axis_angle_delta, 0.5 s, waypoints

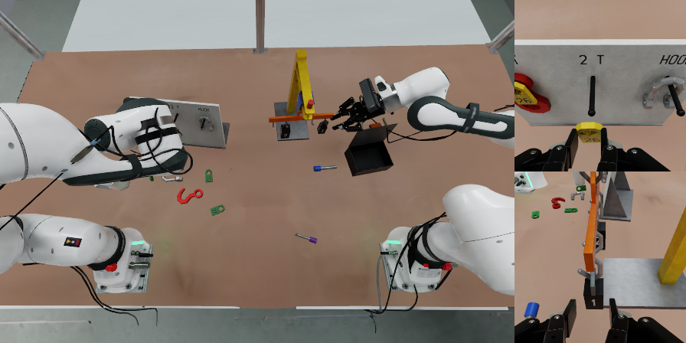R 448 -276 142, -7 79 -61, 100 8 -1, 41. L 382 338 204, 53 -7 -84, -12 -99 1, 28. Camera -53 19 935, 36 1 -93, -1 -100 -1

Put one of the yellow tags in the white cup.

right position: 0.0 0.0 0.0; rotation: -0.59 -0.40 0.70 0.1; gripper: 4.1
left position: -8.0 13.7 0.1; rotation: 0.01 0.12 0.99 33.5; gripper: 0.0
